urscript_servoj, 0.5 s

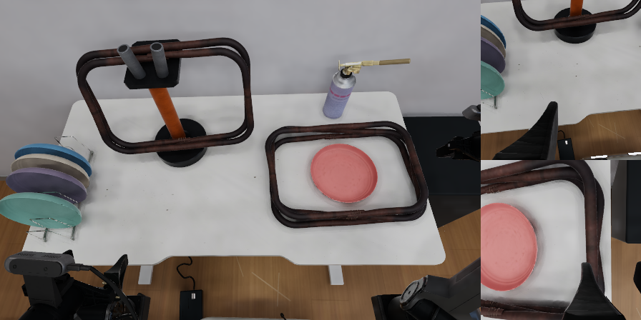R joints -43 120 -81 33 55 -58, 369 -509 156, 32 27 -91, 0 -96 -29, 41. L joints -1 -1 -29 -3 74 3, 84 295 308, 75 -7 -66, -8 -100 1, 100. Camera 1 4 844, 47 4 -88, 0 -100 -5
servoj([-0.7468, 2.0874, -1.4117, 0.5785, 0.9684, -1.0174]) # right
rq_move(150) # right
servoj([-0.0248, -0.0240, -0.5097, -0.0446, 1.2882, 0.0582]) # left
rq_move(0) # left

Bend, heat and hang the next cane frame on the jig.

servoj([-0.8179, 2.1760, -1.5102, 0.6123, 1.0928, -1.0660]) # right
rq_move(146) # right
